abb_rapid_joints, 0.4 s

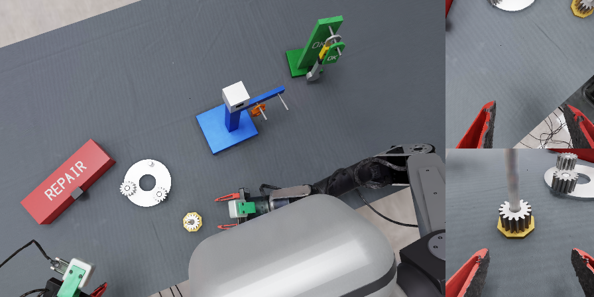R joints -18 141 -48 -96 -31 40, 224 35 49, 27 88 -39, 96 -29 -1, 61. L joints -35 75 -20 10 64 -11, 195 342 203, 25 -27 -93, -72 -70 1, 53. Camera 204 34 919, 21 -9 -97, -39 -92 0
T_ROB_R: MoveAbsJ [-17.8,140.9,-48.3,-96.1,-31.1,40.0], vmax, fine, tool0;
T_ROB_R: g_MoveTo 61.0;
T_ROB_L: MoveAbsJ [-34.8,74.9,-19.9,10.2,63.6,-10.6], vmax, fine, tool0;
T_ROB_L: g_MoveTo 52.8;

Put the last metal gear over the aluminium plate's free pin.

T_ROB_R: MoveAbsJ [-19.4,145.0,-52.2,-99.7,-28.7,41.0], vmax, fine, tool0;
T_ROB_R: g_MoveTo 61.7;
T_ROB_L: MoveAbsJ [-35.2,74.7,-20.1,10.0,63.9,-10.4], vmax, fine, tool0;
T_ROB_L: g_MoveTo 53.5;
